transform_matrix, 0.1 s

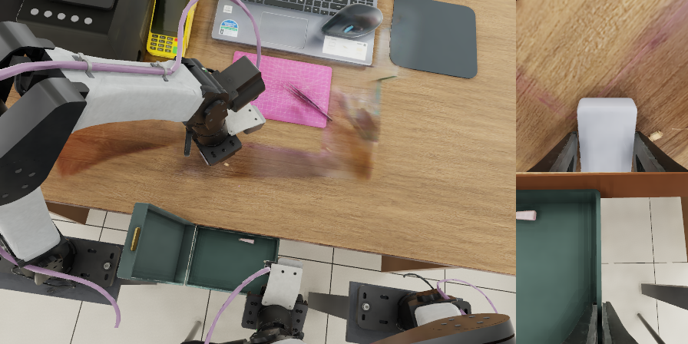R 12 -67 -13, 58 0 -82, -1 -100 -1, 3. L 254 83 18, 5 -7 -100, -75 -67 1, 36. Camera 3 11 705, 30 -2 -95, 15 -99 7
right matrix: 0.817 -0.014 0.576 0.012 -0.018 -1.000 0.002 -0.067 0.576 -0.013 -0.817 -0.013; gripper: 0.003
left matrix: 0.664 -0.746 0.050 0.254 -0.743 -0.666 -0.065 0.083 0.082 0.006 -0.997 0.018; gripper: 0.036

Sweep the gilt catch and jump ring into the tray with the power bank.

right matrix: 0.812 -0.036 0.583 0.014 -0.034 -0.999 -0.015 -0.070 0.583 -0.007 -0.813 -0.013; gripper: 0.000
left matrix: 0.662 -0.748 0.045 0.253 -0.746 -0.663 -0.061 0.083 0.075 0.007 -0.997 0.018
